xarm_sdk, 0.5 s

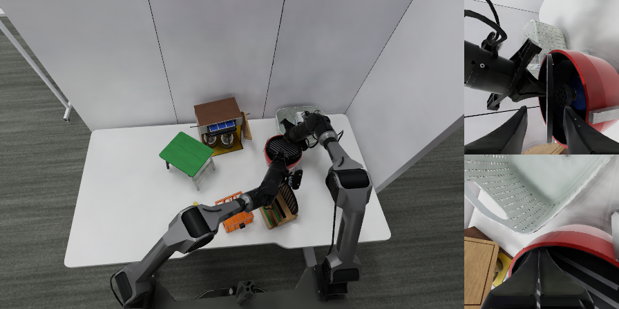R 511 -234 109, 34 28 -90, -68 -59 -44, 0. L 401 -197 151, 81 -42 -41, -40 12 -91, 36. Camera -97 25 1035, 51 -4 -86, -6 -100 0
right.set_servo_cartesian([511.4, -233.7, 108.6, -154.0, -0.5, -49.5])
right.set_gripper_position(0)
left.set_servo_cartesian([400.6, -197.5, 151.3, -114.2, -4.2, -115.4])
left.set_gripper_position(311)

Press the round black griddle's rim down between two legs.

right.set_servo_cartesian([508.9, -233.9, 109.7, -155.1, -0.1, -49.1])
left.set_servo_cartesian([416.4, -203.2, 140.2, -115.0, -4.5, -115.6])
left.set_gripper_position(308)
